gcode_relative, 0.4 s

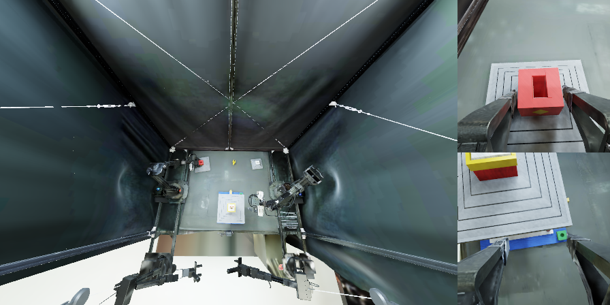R -106 -139 254, 10 69 -72, 99 -13 2, 61. L 265 273 53, 16 -85 -50, -98 -19 1, 51. Camera -180 15 1234, 43 -1 -90, 1 -100 1

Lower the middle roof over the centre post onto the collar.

T1 G91 G1 X-1.3 Y2.2 Z10.2 A0.5 B0.0 C0.9 S61.4
T2 G91 G1 X-1.1 Y-1.4 Z6.6 A0.0 B0.4 C0.0 S28.4
